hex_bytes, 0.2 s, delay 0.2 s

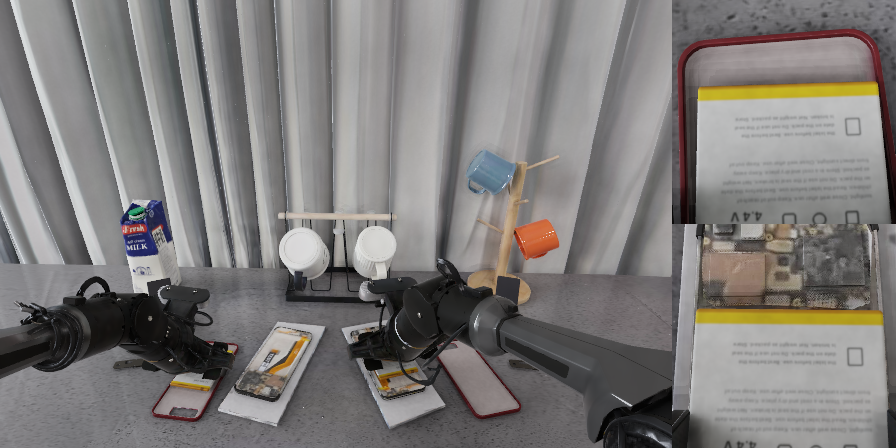R 87 439 501, -15 83 54, 96 -1 27, 64. L -223 454 495, 11 83 55, 98 0 -19, 74. Camera 476, 0 39 92, 100 0 0

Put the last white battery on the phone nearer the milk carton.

7FB8008048008008006977ED80081D800800800450
